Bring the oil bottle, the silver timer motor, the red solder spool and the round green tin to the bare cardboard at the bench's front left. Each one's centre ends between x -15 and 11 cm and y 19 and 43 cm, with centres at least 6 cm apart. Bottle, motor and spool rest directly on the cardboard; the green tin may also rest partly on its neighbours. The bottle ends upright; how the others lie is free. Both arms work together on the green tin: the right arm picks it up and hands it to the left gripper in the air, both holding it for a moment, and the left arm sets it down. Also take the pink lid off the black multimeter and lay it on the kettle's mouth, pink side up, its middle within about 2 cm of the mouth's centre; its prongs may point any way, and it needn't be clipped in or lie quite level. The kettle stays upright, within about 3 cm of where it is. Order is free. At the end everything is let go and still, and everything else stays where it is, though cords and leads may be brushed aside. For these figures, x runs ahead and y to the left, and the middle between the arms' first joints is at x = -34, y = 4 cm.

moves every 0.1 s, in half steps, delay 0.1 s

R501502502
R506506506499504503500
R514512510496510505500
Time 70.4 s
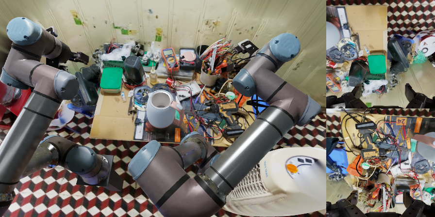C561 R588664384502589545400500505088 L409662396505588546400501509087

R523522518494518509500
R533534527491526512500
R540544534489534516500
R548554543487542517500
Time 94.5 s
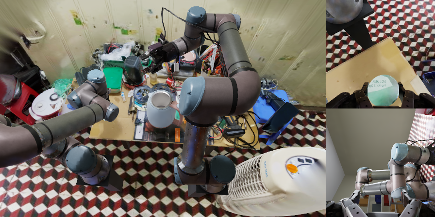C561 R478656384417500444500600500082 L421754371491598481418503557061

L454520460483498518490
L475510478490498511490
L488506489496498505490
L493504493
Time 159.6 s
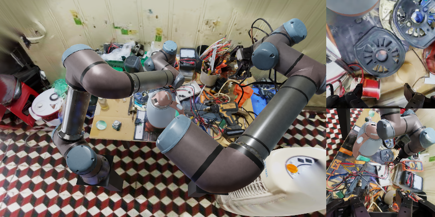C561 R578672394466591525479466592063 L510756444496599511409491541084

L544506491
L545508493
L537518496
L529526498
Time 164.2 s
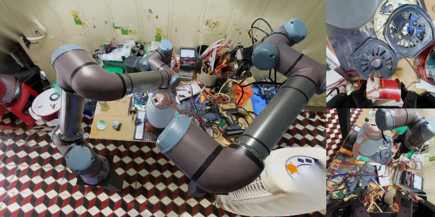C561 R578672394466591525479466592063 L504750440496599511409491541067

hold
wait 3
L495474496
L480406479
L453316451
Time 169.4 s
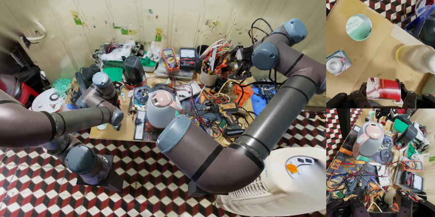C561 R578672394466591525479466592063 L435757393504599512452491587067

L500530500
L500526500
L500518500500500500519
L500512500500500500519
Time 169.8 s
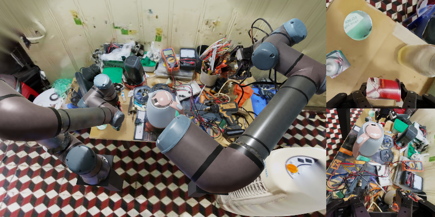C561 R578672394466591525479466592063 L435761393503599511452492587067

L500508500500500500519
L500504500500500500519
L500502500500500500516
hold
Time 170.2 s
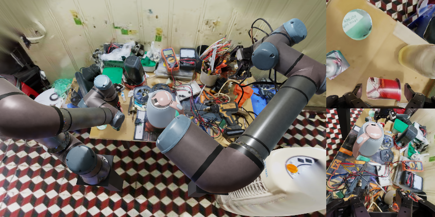C561 R578672394466591525479466592063 L435762393503599511452492587085

L500490500
L500478500
L500466500
L501456502
L501452502
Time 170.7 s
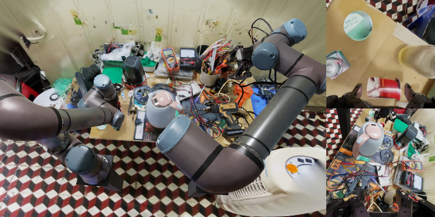C561 R578672394466591525479466592063 L435761393503599511452492587085

L501450502
L501462502
L501472502
L501482502
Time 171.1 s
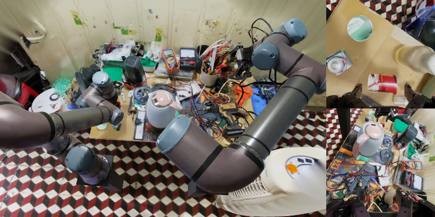C561 R578672394466591525479466592063 L435756393503599511452492587085

L501490502
L501494502
L501496502
L501496502
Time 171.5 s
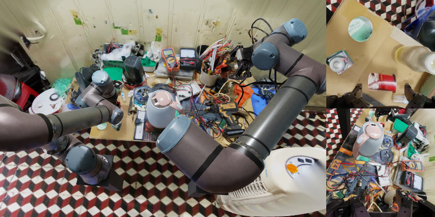C561 R578672394466591525479466592063 L435754393503599511452492587085

hold
hold
L501494502
L508478505498498501500
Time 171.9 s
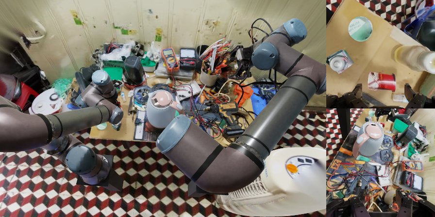C561 R578672394466591525479466592063 L435754393503599511452492587085

L516452507496496500500
L524420509494492501500
L530384507491490501500
L532352502489488502500
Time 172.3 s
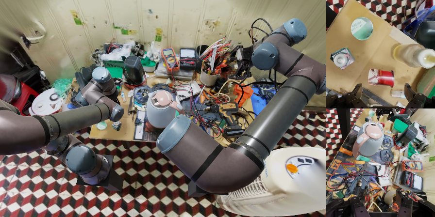C561 R578672394466591525479466592063 L437749394503599510450493587085

L527326490489488502500
L520306476488488503500
L508298460488486503500
L498302447488488503500
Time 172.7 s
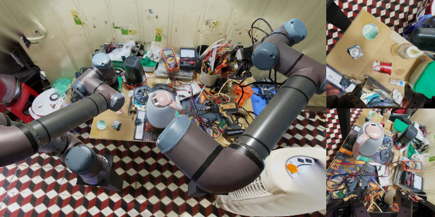C561 R578672394466591525479466592063 L440729394502600506446496584085

L489316441489488502500
L485344441492490503500
L484382451494492501500
L488424465497494502500
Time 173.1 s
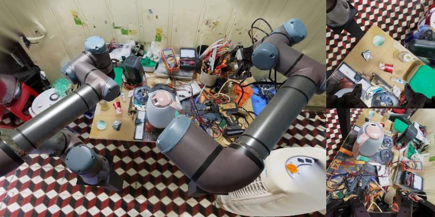C561 R578672394466591525479466592063 L440707388500600501442499582085

L492456479
L495478489
L499490494
hold
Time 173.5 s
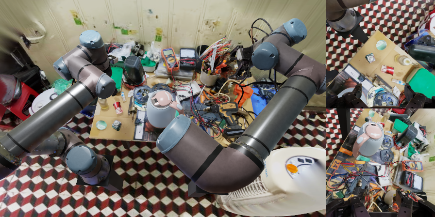C561 R578672394466591525479466592063 L438700384500600500440500580085

hold
hold
hold
hold
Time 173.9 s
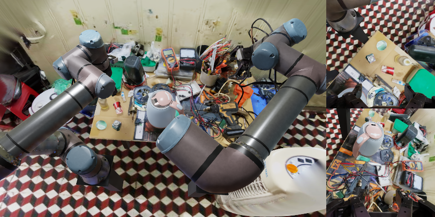C561 R578672394466591525479466592063 L438699384500600500440500580085

hold
hold
hold
hold
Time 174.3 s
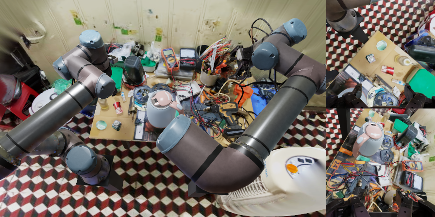C561 R578672394466591525479466592063 L438699384500600500440500580085

hold
hold
hold
hold
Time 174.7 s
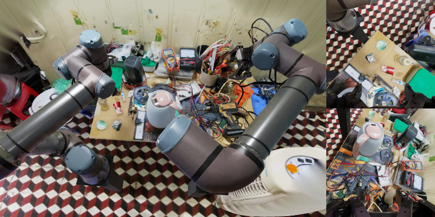C561 R578672394466591525479466592063 L439699384500600500440500580085

hold
hold
hold
hold
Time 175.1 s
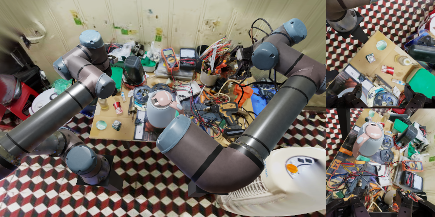C561 R578672394466591525479466592063 L439699384500600500440500580085

done
